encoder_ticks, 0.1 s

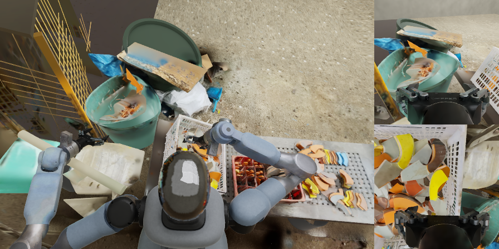R joints 13 38 -36 125 -11 12 -73, 386 -26 383, 22 45 -86, 7 88 47, 103. L joints 129 -30 -105 -114 -65 35 33, 422 453 431, 77 -31 -56, -37 -93 0, 103. Camera -152 0 1447, 53 0 -85, 3 -100 2
2196,2483,1642,3473,1920,2185,1219,103,3512,1710,856,754,1311,2451,2420,103

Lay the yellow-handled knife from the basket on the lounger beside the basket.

2235,2478,1588,3501,1907,2208,1219,103,3512,1710,856,754,1311,2451,2420,103
